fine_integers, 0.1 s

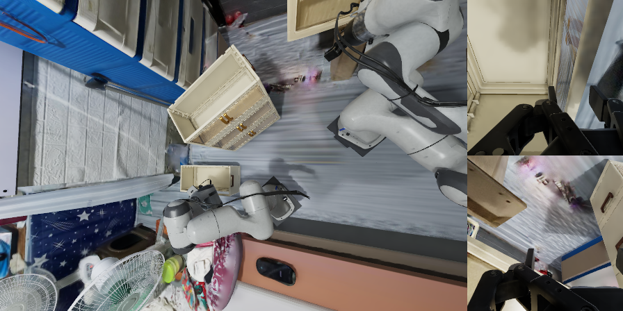R 241 -357 683, 46 -1 -89, -1 100 -1, 88. L 359 731 218, 30 33 -90, -74 67 0, 40. Camera 5 21 1372, 30 25 -92, -63 -67 -39
24147,-35692,68332,-176,26614,-126,8759,35924,73054,21803,-10982,24812,2549,4023

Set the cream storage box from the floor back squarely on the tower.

24150,-35691,68331,-177,26614,-126,8760,36627,74053,21630,-10736,25139,2352,3974
